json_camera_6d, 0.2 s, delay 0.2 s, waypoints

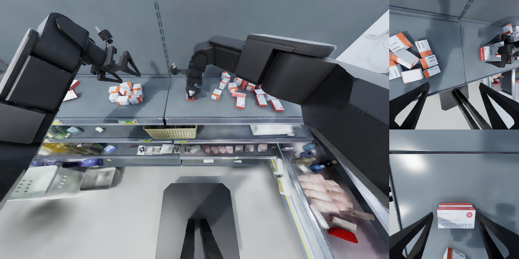R -21 -195 552, -26 51 82, -1 -85 52, 85. L -257 -203 420, 38 17 91, 92 -7 -37, 99. Base. Camera 409, 0 -51 -86
{"right": {"position": [-0.021, -0.195, 0.552], "rotation": [-0.967, -0.128, -0.221, -0.007, -0.852, 0.524], "gripper": 0.085}, "left": {"position": [-0.257, -0.203, 0.420], "rotation": [-0.002, -0.983, 0.184, 0.925, -0.072, -0.374], "gripper": 0.099}, "base": [0.000, 0.000, 0.000]}

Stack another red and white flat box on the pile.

{"right": {"position": [0.043, -0.218, 0.520], "rotation": [-0.936, -0.341, -0.087, 0.260, -0.836, 0.484], "gripper": 0.081}, "left": {"position": [-0.257, -0.204, 0.420], "rotation": [0.000, -0.984, 0.180, 0.924, -0.069, -0.377], "gripper": 0.099}, "base": [0.000, 0.000, 0.006]}
